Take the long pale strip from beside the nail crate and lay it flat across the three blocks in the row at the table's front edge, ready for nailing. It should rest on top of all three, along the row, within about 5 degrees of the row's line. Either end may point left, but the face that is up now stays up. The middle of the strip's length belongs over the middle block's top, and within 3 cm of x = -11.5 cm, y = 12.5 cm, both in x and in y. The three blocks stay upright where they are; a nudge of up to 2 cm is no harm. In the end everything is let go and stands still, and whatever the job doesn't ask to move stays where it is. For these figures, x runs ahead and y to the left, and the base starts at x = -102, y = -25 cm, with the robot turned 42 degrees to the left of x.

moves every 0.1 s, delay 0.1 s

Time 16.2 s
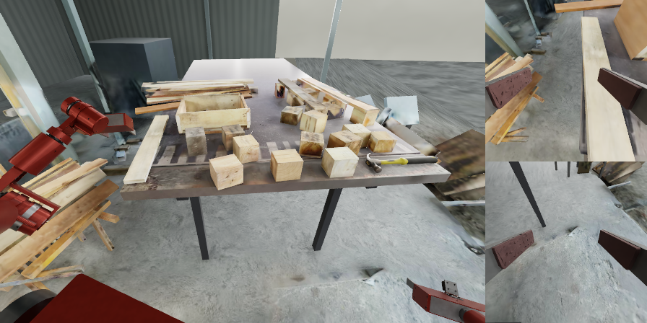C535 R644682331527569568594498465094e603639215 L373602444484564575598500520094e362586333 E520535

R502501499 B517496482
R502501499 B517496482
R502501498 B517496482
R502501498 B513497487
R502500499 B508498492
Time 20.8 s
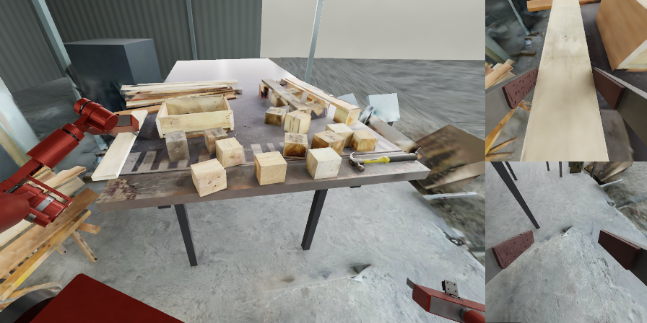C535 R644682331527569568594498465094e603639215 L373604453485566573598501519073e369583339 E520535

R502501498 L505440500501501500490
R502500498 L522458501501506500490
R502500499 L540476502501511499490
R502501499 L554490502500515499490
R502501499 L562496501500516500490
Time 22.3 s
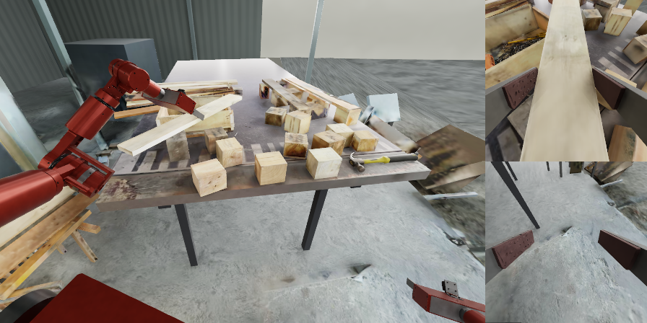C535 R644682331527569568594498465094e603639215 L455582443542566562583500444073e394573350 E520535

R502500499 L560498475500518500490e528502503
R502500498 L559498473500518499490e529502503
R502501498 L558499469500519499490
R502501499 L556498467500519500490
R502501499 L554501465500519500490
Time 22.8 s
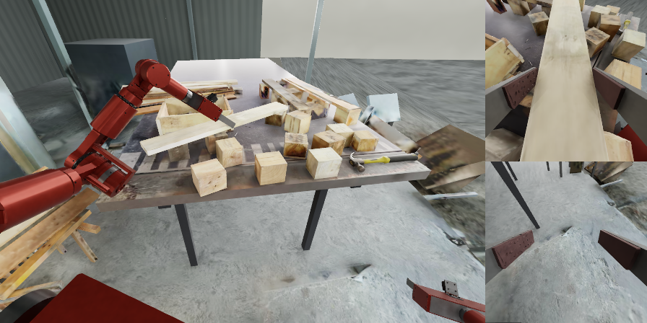C535 R644682331527569568594498465094e603639215 L487582427561566544558500419073e407573352 E520535

R502500499 L554504463500519499490
R502500499 L550510463500519499490e529507497
R502501498 L545515462500519500490e528510495
R502501498 L535519469500515500490
R502501499 L526520476500511500490
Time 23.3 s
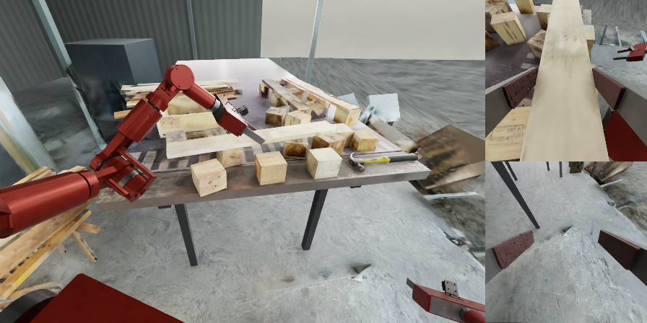C535 R644682331527569568594498465094e603639215 L513588408573566520526500403073e420575351 E520535

R502500499 L514517487499506500490
R502500499 L505512495
R502501499 L502505498
R502501498
R502501498
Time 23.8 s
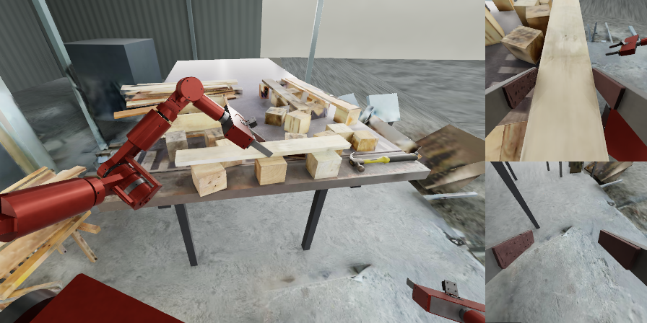C535 R644682331527569568594498465094e603639215 L518595402574566513518500402073e423579349 E520535

R502501499
R502500499
R502500498
R502501499
R502501499
R502500499
R502500499
R502501498
R502501498
R502501499
R502500499 L499506499
R502500498 L500511497
R502501498 L500513498
R502501499 L500513498
R502500499 L500511499
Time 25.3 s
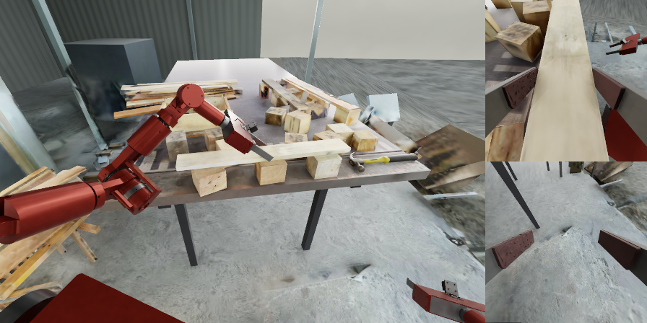C535 R644682331527569568594498465094e603639215 L518599401574566513518500402073e422582349 E520535

R502500499 L500508500
R502501499 L499504500
R502501498 Le503505498
R502501498 Le504504498
R502501499
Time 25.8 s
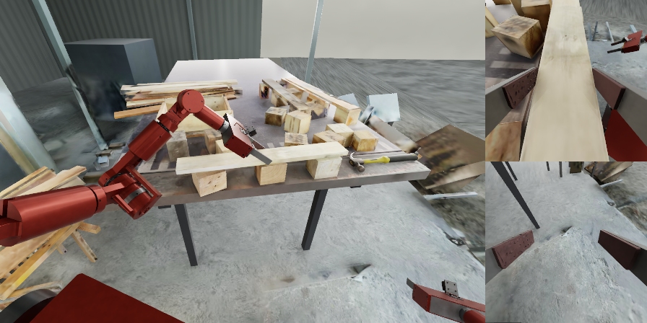C535 R644682331527569568594498465094e603639215 L518602401574566514518500402073e422585348 E520535

R502500499
R502500499
R502501498
R502501498
R502501499
R502500499
R502500498
R502501498
R502501499
R502501499 L501500500500500500521
R502501499 L500500500500500500521
R502501499 L500499500500500500515
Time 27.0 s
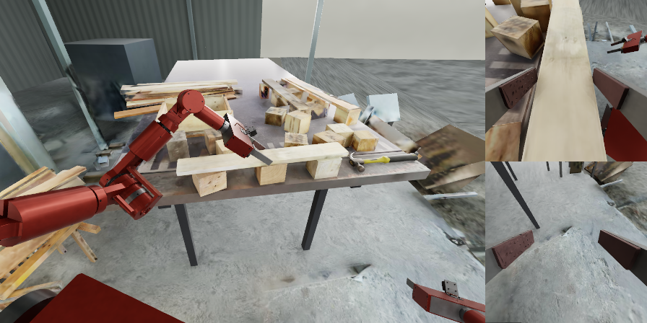C535 R644682331527569568594498465094e603639215 L518601401574565514518500402085e423585348 E520535

R502500499
R502500498
R502501498
R502501499 L499495500
R502501499 L499490500
R502501498 L494479499
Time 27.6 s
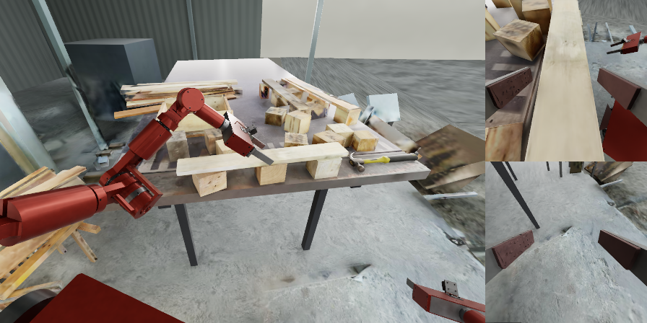C535 R644682331527569568594498465094e603639215 L518599401575565514518500402093e422584348 E520535

R502500498 L489469498
R502500499 L483469497
R502501499 L479472496
R502501499 L483481497
R502501499 L489489499e499500500
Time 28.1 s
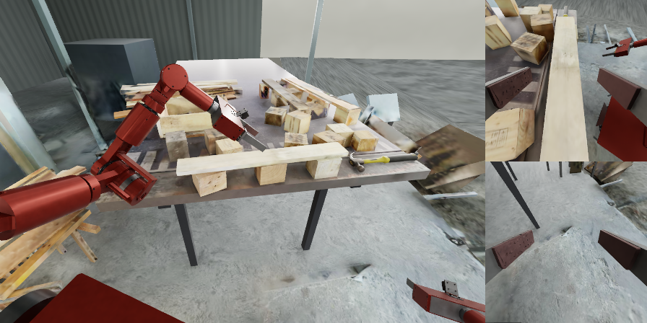C535 R644682331527569568594498465094e603639215 L511585400575565513518500402093e419578350 E520535

R502500498 L495496499e503503499
R502500498
R502501499
R502501499
R502501498
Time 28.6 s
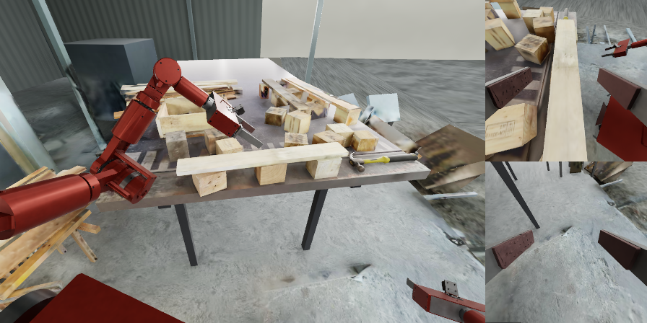C535 R644682331527569568594498465094e603639215 L509583400575565514518500402093e419577350 E520535

R502500499
R502500499
R502501498
R502501498
R502501499
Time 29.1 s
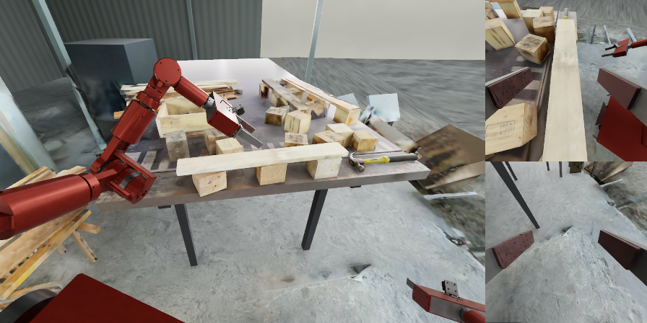C535 R644682331527569568594498465094e603639215 L509583400575565513518500402093e419577350 E520535

R502500499
R502500498
R502501499
R502501499
R502500499
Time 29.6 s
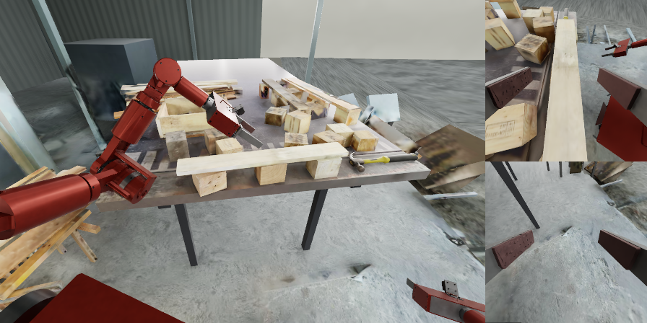C535 R644682331527569568594498465094e603639215 L509583400575565513518500402093e419577350 E520535

R502501499
R502501498
R502500498
R502501499
R502501499
R502500498
R502500499
R502501499
R502501498
R502501498
done
